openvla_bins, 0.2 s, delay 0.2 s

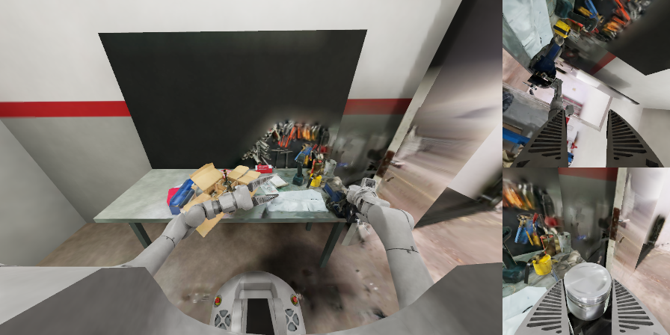R 563 136 777, 47 -1 88, 86 25 -45, 84. L 97 84 645, 93 -30 24, -29 -96 -6, 77. Base. Camera 703, -1 -87 -49

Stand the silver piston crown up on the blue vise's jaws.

129 127 128 129 128 128 255 128 128 128 128 128 128 166 128 128 128
